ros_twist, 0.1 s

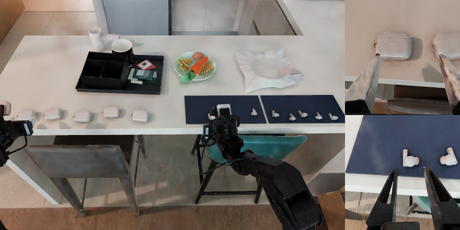R 537 -139 41, 89 13 -43, 14 -99 -1, 33. L 506 547 57, 90 13 -42, 14 -99 -1, 69. Camera 1 2 749, 62 1 -79, 4 -100 1

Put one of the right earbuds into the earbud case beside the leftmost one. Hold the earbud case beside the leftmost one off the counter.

right_twist: {linear: {x: 0.013, y: 0.007, z: -0.011}, angular: {x: 0.00, y: 0.04, z: -0.05}}
right_gripper: {position: 0.034}
left_twist: {linear: {x: 0.005, y: -0.100, z: -0.012}, angular: {x: 0.03, y: -0.08, z: 0.19}}
left_gripper: {position: 0.069}
